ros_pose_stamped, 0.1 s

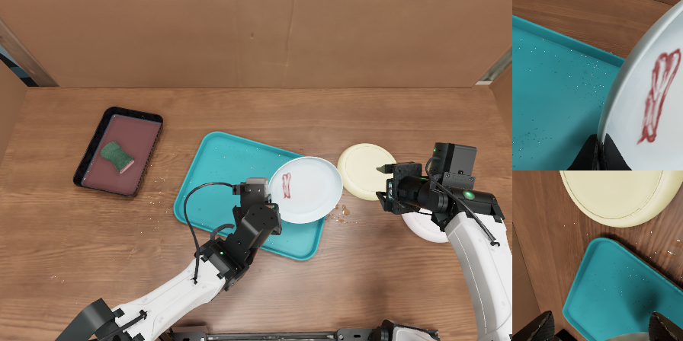R 347 -257 181, 52 27 -81, -83 -5 -55, 56. L 321 3 140, 77 -34 -54, -17 -92 34, 3. Camera 77 46 859, 40 -2 -91, -2 -100 1
right_pose: {position: {x: 0.3469, y: -0.2568, z: 0.1809}, orientation: {x: -0.715, y: 0.628, z: -0.114, w: 0.286}}
right_gripper: {position: 0.0556}
left_pose: {position: {x: 0.3209, y: 0.0032, z: 0.1397}, orientation: {x: 0.876, y: 0.000, z: 0.441, w: 0.194}}
left_gripper: {position: 0.0033}

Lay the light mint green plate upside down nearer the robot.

right_pose: {position: {x: 0.3513, y: -0.2366, z: 0.2101}, orientation: {x: -0.706, y: 0.646, z: -0.093, w: 0.276}}
right_gripper: {position: 0.0544}
left_pose: {position: {x: 0.3237, y: 0.0057, z: 0.1399}, orientation: {x: 0.855, y: -0.016, z: 0.492, w: 0.163}}
left_gripper: {position: 0.0000}
